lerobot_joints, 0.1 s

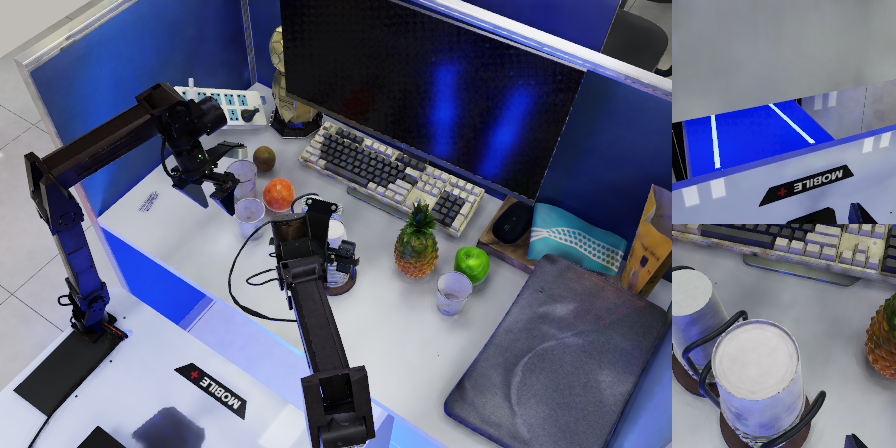R joints 47 77 62 -25 25 19, 321 -70 212, 77 20 -60, 26 -97 1, 71. L joints -18 94 101 -91 23 -15, 264 147 232, -5 -40 -91, -6 -91 41, 82. Camera -294 -497 1241, 51 33 -79, 55 -84 0
{"right_j1.pos": 47.2, "right_j2.pos": 77.4, "right_j3.pos": 62.1, "right_j4.pos": -24.6, "right_j5.pos": 25.5, "right_j6.pos": 19.3, "right_grip.pos": 81, "left_j1.pos": -17.9, "left_j2.pos": 94.3, "left_j3.pos": 101.0, "left_j4.pos": -91.2, "left_j5.pos": 23.3, "left_j6.pos": -14.5, "left_grip.pos": 93}

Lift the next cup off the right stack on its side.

{"right_j1.pos": 49.1, "right_j2.pos": 78.6, "right_j3.pos": 63.6, "right_j4.pos": -25.6, "right_j5.pos": 28.4, "right_j6.pos": 22.0, "right_grip.pos": 80, "left_j1.pos": -17.9, "left_j2.pos": 94.3, "left_j3.pos": 101.0, "left_j4.pos": -91.2, "left_j5.pos": 23.3, "left_j6.pos": -14.5, "left_grip.pos": 93}
